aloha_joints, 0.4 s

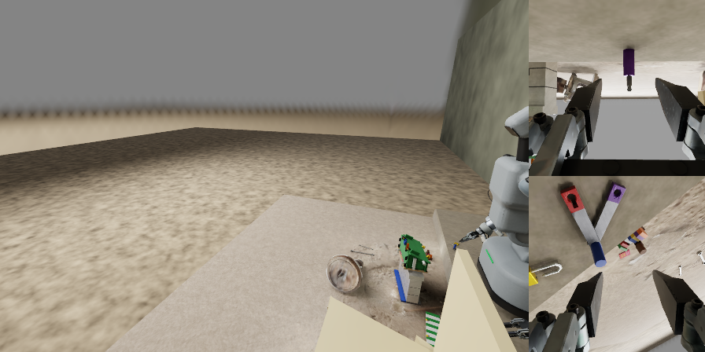R joints -131 48 29 96 -104 -17 6, 91 -414 195, 66 0 -75, 43 82 38, 44. L joints 115 -81 -50 -64 157 42 -29, 53 415 153, 87 3 -50, -3 100 0, 45. Camera 602 1836 1219, 44 -86 -28, -89 -45 0
[2.000, -1.405, -0.880, -1.109, 2.742, 0.740, -0.505, 0.44, -2.287, 0.843, 0.511, 1.667, -1.807, -0.292, 0.109, 0.43]

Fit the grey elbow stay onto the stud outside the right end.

[2.000, -1.406, -0.881, -1.108, 2.742, 0.740, -0.505, 0.45, -2.258, 0.898, 0.460, 1.595, -1.953, -0.420, 0.084, 0.45]
